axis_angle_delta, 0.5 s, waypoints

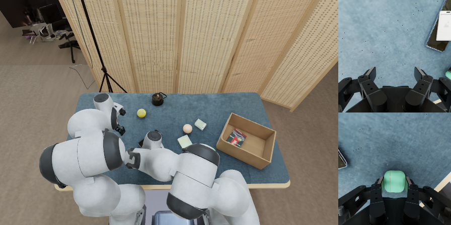R 254 173 30, -11 21 -97, -90 -43 1, 41. L 419 352 145, -1 0 -100, -46 -89 0, 78. Camera -136 39 1189, 56 -1 -83, 1 -100 2

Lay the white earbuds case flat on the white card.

right position: 7.0 -1.0 4.1; rotation: 0.94 0.33 -0.10 1.0; gripper: 0.1
left position: 0.0 0.0 0.0; rotation: 0.80 0.21 0.56 0.2; gripper: 7.8
